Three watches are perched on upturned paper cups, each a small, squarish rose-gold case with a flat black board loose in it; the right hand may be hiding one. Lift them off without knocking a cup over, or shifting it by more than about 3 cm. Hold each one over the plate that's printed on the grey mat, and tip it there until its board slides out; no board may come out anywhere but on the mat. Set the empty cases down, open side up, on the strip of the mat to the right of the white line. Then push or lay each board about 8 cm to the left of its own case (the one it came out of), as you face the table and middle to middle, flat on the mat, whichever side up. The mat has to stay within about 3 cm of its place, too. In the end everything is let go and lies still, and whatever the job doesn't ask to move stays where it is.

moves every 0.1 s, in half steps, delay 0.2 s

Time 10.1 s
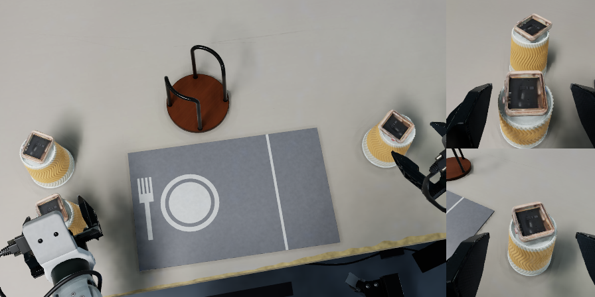C571 R572707321448545573581501558071e584694245 L443710298464543583592500540071e457706223

L488512498496496499500
L490512499
L488510498496496499500
L488512498494494499500
L488512498494494499500
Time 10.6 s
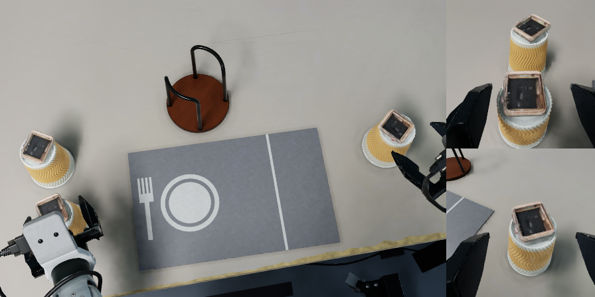C571 R572707321448545573581501558071e584694245 L444710298464543583592500540071e457706223

L488514498496496497500
L490516499
L488516500
L486516500496494499500
L486518498494496499500
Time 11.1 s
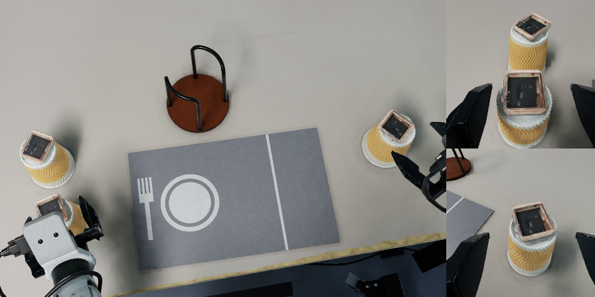C571 R572707321448545573581501558071e584694245 L444710298464543583592499540071e457706223

L488516498494496499500
L488514498494496499500
L488512498496494499500
L488514498496496499500
L488512498496496499500
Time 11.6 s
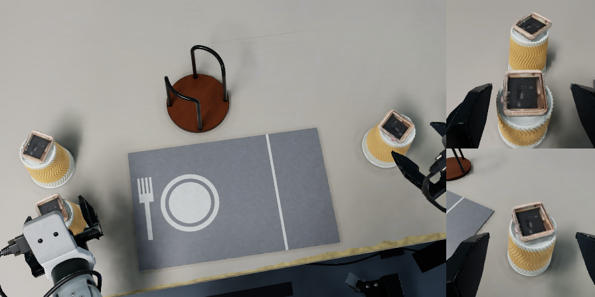C571 R572707321448545573581501558071e584694245 L443711298464543583592499540071e457706223

L488512498496494499500
L488512498494494499500
L488512498494496499500
L488512498494496499500
L488512498
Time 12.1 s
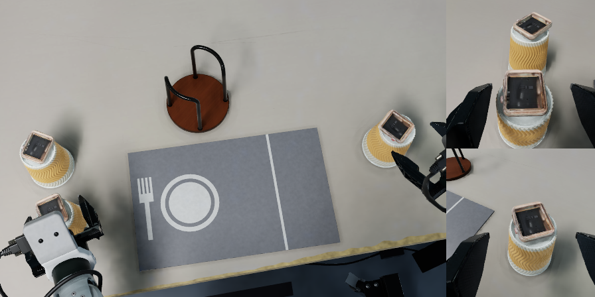C571 R572707321448545573581501558071e584694245 L443711298464543583592500540071e457706223

L490512499
L490512499
L490512499
L486512498496496497460
L484512496496496497460
L482512495496496497460
